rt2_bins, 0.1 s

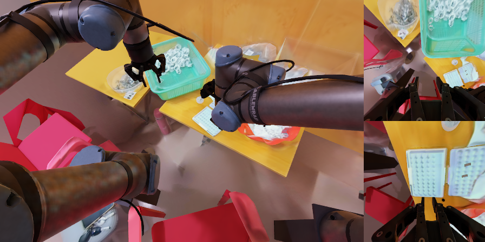R 304 17 34, -17 -5 -98, 82 -57 -11, 25. L 337 299 220, -1 0 -100, 51 -86 -1, 51. Camera -60 26 657, 48 23 -85, 25 -96 -12

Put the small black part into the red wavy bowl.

0 130 127 127 124 129 128 182 128 128 128 128 128 128 108
